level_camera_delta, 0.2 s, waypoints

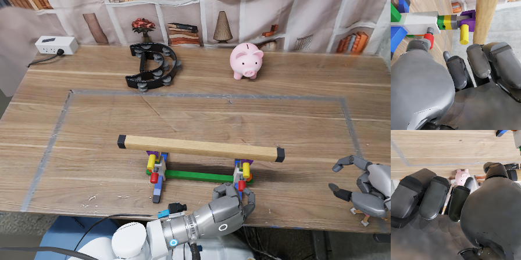R 320 576 231, -47 79 40, -43 19 -88, 28, tips -37 -146 233, -37 -184 234, -9 -140 134, 11 -142 126, 27 -153 114. L 106 659 229, 32 43 84, 86 -50 -7, 32, tips -41 148 228, -40 188 228, -13 148 138, 9 151 137, 24 157 119. Camera 786, 0 85 53, 100 0 0

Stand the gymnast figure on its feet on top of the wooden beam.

R533517485502508506499l500500500 L500500500500500500502t500500500i500500500
